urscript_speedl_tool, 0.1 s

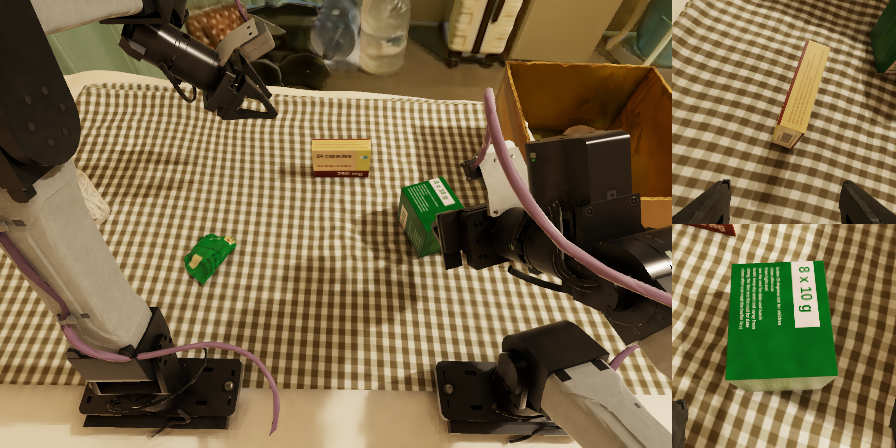R 176 410 263, -17 74 65, 96 -1 27, 89. L -113 378 463, 72 68 12, 27 -12 -95, 48. Camera 548, -1 85 53, 100 1 0

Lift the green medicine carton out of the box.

speedl(in_tool([-0.003, 0.004, 0.002, 0.00, 0.00, 0.00]), a=5) # right
rq_move(0) # right
speedl(in_tool([0.014, 0.006, -0.012, 0.03, 0.02, 0.04]), a=5) # left
rq_move(116) # left
